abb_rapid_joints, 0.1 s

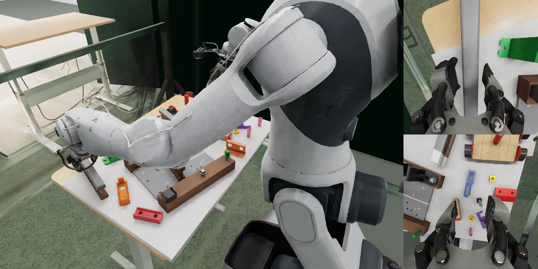R joints -60 -44 58 -125 -54 39 87, 407 -206 216, 47 7 -88, 13 -99 -1, 48. L joints 40 -67 -61 -44 56 -16 -50, 603 322 67, 46 -14 -88, -29 -96 0, 39. Camera -114 660 698, 44 -67 -60, -83 -55 0
T_ROB_R: MoveAbsJ [-60.2,-44.0,58.3,-124.9,-54.0,39.3,87.3], vmax, fine, tool0;
T_ROB_R: g_MoveTo 48.4;
T_ROB_L: MoveAbsJ [39.6,-67.0,-61.1,-44.5,55.6,-16.2,-49.8], vmax, fine, tool0;
T_ROB_L: g_MoveTo 39.2;

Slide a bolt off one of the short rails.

T_ROB_R: MoveAbsJ [-52.0,-47.3,51.6,-121.7,-54.8,42.6,87.7], vmax, fine, tool0;
T_ROB_R: g_MoveTo 31.3;
T_ROB_L: MoveAbsJ [44.2,-63.5,-63.0,-55.4,53.4,-13.6,-54.8], vmax, fine, tool0;
T_ROB_L: g_MoveTo 39.6;
